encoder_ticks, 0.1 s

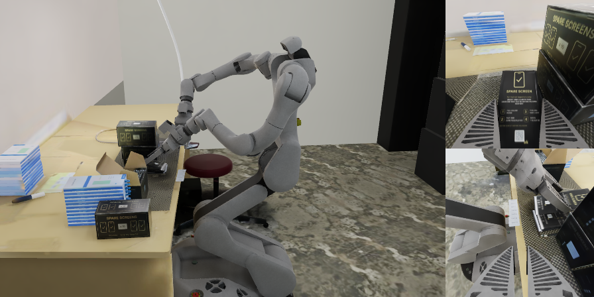R joints -32 -87 -74 -95 39 1 63, 198 -283 85, 11 63 -77, 99 -16 0, 24. L joints 59 0 51 -94 -55 43 63, 358 -133 74, 78 -13 -61, -19 -98 -2, 84. Base. Camera 148 1792 823, -7 -94 -34, -100 8 0
1689,1061,1203,972,2493,2062,2761,24,2722,2048,2623,984,1426,2542,2764,84,0,0,2048

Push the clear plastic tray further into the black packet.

1689,1061,1203,972,2493,2062,2761,25,2728,1976,2598,1047,1459,2548,2767,79,0,0,2048
